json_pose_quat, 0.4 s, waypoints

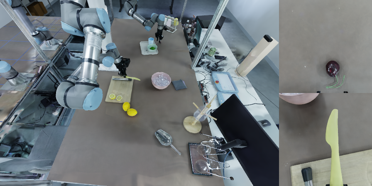R 233 -352 168, 27 -4 -96, -18 -98 -1, 22. L 586 461 52, -1 1 -100, 71 -70 -1, 38. Camera 418 -1145 1008, -3 58 -81, 100 7 1
{"right": {"position": [0.233, -0.352, 0.168], "rotation": [0.009, 0.986, -0.092, 0.138], "gripper": 0.022}, "left": {"position": [0.586, 0.461, 0.052], "rotation": [0.004, -0.923, -0.386, 0.001], "gripper": 0.038}}

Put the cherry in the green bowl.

{"right": {"rotation": [0.009, 0.986, -0.092, 0.135], "gripper": 0.000}, "left": {"position": [0.609, 0.480, 0.036], "rotation": [0.003, -0.925, -0.381, 0.000]}}
